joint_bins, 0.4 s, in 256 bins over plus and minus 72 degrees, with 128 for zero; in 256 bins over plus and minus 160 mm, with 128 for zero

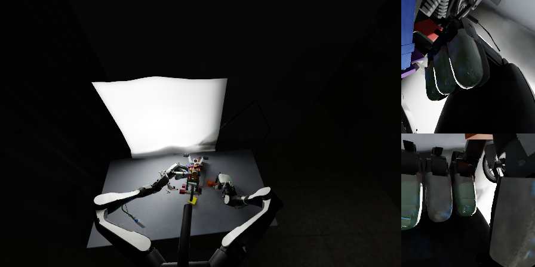R joints -56 -63 53 -120 -58 107, 415 -171 25, 26 83 -50, -96 29 -1, 15, tips 44 90 63, 48 53 71, 19 76 -1, 32 72 -13, 47 73 -29. L joints 32 -59 53 -61 -20 33, 430 16 193, 7 -99 12, 87 0 -49, 18, tips 15 -93 65, 20 -51 71, 9 -76 -4, 27 -74 -14, 44 -77 -30. Camera -43 -41 1200, 63 -2 -78, -2 -100 1

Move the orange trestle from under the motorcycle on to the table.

129 130 126 128 129 128 76 128 131 129 128 126 129 128 128 128 128 128 128 128 128 128 133 126 129 147 121 110 0 128 128 128 128 128 128 128 128 128 128 128 128 128 128 128
